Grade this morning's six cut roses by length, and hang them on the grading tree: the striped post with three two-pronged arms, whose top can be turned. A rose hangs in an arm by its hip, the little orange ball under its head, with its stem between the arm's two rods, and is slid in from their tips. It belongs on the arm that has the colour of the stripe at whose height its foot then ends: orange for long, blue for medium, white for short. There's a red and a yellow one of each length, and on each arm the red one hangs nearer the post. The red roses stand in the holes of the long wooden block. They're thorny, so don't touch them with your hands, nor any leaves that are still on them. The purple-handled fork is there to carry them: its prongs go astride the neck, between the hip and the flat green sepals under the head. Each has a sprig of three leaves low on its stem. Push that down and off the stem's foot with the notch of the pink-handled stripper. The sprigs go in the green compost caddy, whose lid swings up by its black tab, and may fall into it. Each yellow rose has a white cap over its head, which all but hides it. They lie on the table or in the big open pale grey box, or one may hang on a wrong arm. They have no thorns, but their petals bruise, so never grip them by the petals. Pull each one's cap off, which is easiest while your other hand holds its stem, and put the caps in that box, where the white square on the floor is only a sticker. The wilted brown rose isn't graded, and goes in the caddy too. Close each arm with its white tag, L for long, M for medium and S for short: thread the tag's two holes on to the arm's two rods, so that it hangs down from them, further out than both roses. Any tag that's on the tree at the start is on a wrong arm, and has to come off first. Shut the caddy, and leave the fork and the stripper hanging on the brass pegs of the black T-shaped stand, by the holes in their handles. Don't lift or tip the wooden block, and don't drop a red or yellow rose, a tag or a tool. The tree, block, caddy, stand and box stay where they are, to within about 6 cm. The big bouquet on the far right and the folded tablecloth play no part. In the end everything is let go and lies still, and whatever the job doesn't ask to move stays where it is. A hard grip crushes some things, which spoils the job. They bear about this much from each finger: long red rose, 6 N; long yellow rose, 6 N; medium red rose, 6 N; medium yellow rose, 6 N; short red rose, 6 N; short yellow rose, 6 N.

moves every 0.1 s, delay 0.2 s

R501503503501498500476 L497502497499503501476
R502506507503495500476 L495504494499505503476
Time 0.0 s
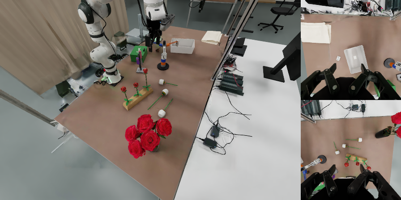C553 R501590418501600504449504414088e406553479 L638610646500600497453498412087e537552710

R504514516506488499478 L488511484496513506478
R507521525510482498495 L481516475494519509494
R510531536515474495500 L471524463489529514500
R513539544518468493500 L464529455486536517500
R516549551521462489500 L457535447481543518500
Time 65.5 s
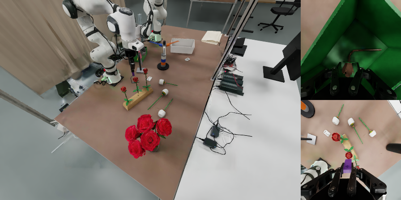C553 R459631421493600497527499404030e373551501 L451714615499600500408499460057e511565672

L502500499
L502500499
L502500499
R499501501 L502500499
R499502501
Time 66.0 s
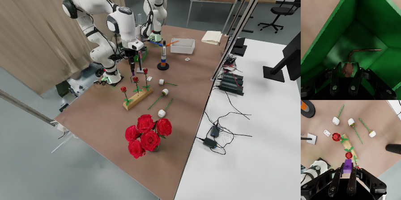C553 R459631421493600496527498404030e372551501 L451714615499600501408499460056e511565672

R499502501
hold
hold
hold
hold
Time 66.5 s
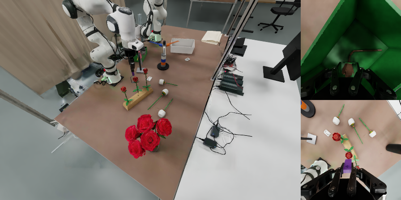C553 R458631421493600496528499404030e372551501 L451715614500600500408500460056e510565672

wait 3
L501493501
L501487501
L501472501
L502457502
L503443503
L506436504
L508435505
L509437506
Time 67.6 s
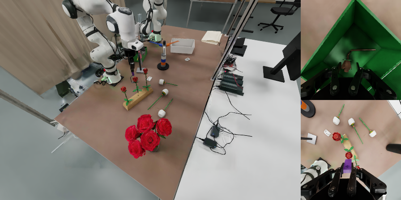C553 R458631421493600497527499404030e372551501 L449706613500600500409500458056e511562677

L508447506
L507456505
L506468494496505501500
L506476482492507501500
L507479466485511499500
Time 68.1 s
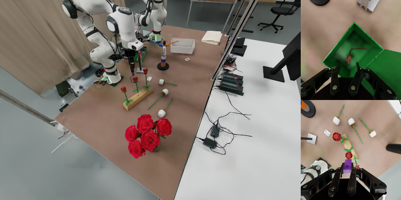C553 R458631421493600497528499404030e372551501 L450686612501600498409500458056e510554692

L508479452478515496500
L511479446472517493500
L512478446469517491500
L513481453471517492500
L512485461474516494500
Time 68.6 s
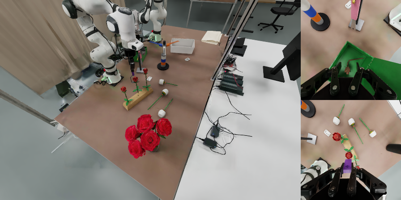C553 R458631421493600497528499404030e372551501 L452678596505596472404498474056e511553695

L513490468478515498500
L513493471480514500500
L512497474483512501500
L510500475485511502500
L506502473485510502500
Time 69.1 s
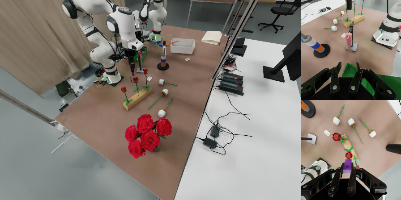C553 R458631421493600496528498404030e372551501 L459670578504578438400500493056e513554693

L503502470485509501500
L501505471486508501500
L501508473488507499500
L500509479491505499500
L498510486494504499500
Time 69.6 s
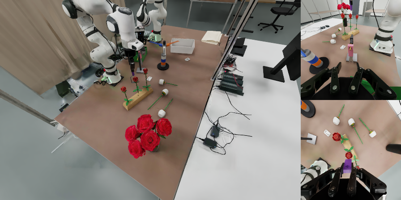C553 R458631421493600496528498404030e372551501 L464668567497561421400501505056e515555689

L496509493497503499500
L495507498
L496506501
L496505502
L497505502
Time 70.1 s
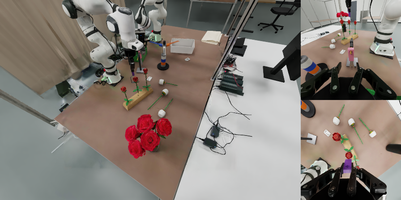C553 R458631421493600496528498404030e372551501 L464670562495554416400503508056e515557684

L497506503
L497506503
L497506503
L497506503
L498506503
L498506503
L498506503
L499506502
L499506502
L499506502
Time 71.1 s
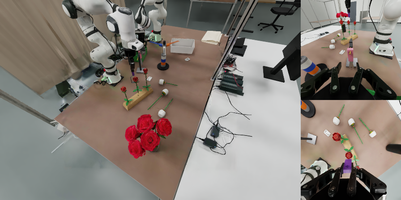C553 R458631421493600496528498404030e372551501 L464669562495553416400503508056e515557684

L499506502
L500506502
L500506502
L501504501
L500503501
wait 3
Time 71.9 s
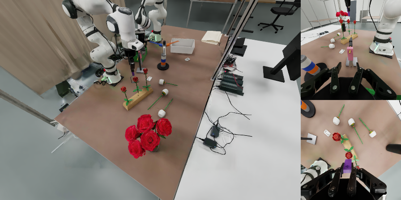C553 R458631421493600496528498404030e372551501 L463671562495554416400503508056e515558683

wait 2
L500504495
L499508490501501501500
L497515478501502501500
L495522468501502502500
L495525466501502503500
L494526467501502503500
